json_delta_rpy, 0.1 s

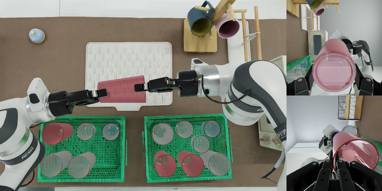R 533 -13 340, -8 99 -7, 1 -7 -100, 7. L 520 86 303, 21 -98 -2, 0 -2 100, 68. Camera 453 -16 879, 11 -2 -99, -1 -100 2

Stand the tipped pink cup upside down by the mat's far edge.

{"right": {"grip": 0.36}, "left": {"position": {"x": 0.1, "y": 1.5, "z": -0.1}, "grip": 0.32}}
